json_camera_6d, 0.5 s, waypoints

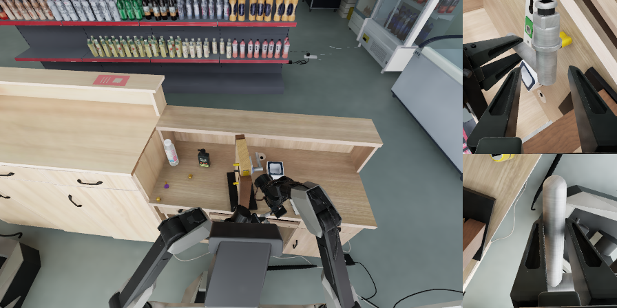R 191 249 931, 17 53 83, 48 69 -54, 17. L 123 285 882, 73 4 68, -51 70 50, 38. Camera 1013, 0 -65 -76
{"right": {"position": [0.191, 0.249, 0.931], "rotation": [0.861, -0.490, 0.136, 0.480, 0.693, -0.538], "gripper": 0.017}, "left": {"position": [0.123, 0.285, 0.882], "rotation": [0.452, 0.715, -0.534, -0.508, 0.698, 0.505], "gripper": 0.038}}

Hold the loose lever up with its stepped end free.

{"right": {"position": [0.191, 0.249, 0.931], "rotation": [0.861, -0.491, 0.136, 0.480, 0.693, -0.538], "gripper": 0.000}, "left": {"position": [0.125, 0.284, 0.891], "rotation": [0.463, 0.710, -0.531, -0.491, 0.704, 0.513], "gripper": 0.037}}
